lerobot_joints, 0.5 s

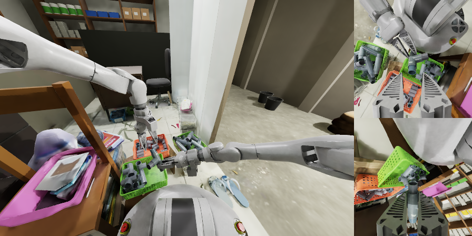R joints 14 -54 -106 -108 -103 4 -16, 403 119 194, 11 89 -44, -87 30 39, 36. L joints -79 38 146 -101 -31 -7 -60, 459 180 296, -8 -7 -99, -71 70 1, 65. Base. Camera 39 23 759, 84 0 -54, 0 -100 0
{"right_j1.pos": 14.1, "right_j2.pos": -53.7, "right_j3.pos": -105.8, "right_j4.pos": -108.3, "right_j5.pos": -102.7, "right_j6.pos": 4.3, "right_j7.pos": -16.2, "right_grip.pos": 30, "left_j1.pos": -78.9, "left_j2.pos": 38.0, "left_j3.pos": 145.6, "left_j4.pos": -101.0, "left_j5.pos": -30.9, "left_j6.pos": -6.8, "left_j7.pos": -60.2, "left_grip.pos": 54, "forward.pos": 0.0, "left.pos": 0.0, "turn_left.pos": 0.0}

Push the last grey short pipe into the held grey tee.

{"right_j1.pos": 23.2, "right_j2.pos": -54.6, "right_j3.pos": -104.6, "right_j4.pos": -108.8, "right_j5.pos": -98.0, "right_j6.pos": 17.9, "right_j7.pos": -14.3, "right_grip.pos": 0, "left_j1.pos": -79.4, "left_j2.pos": 39.4, "left_j3.pos": 146.8, "left_j4.pos": -99.2, "left_j5.pos": -28.1, "left_j6.pos": -5.1, "left_j7.pos": -56.4, "left_grip.pos": 55, "forward.pos": 0.0, "left.pos": 0.0, "turn_left.pos": 0.0}
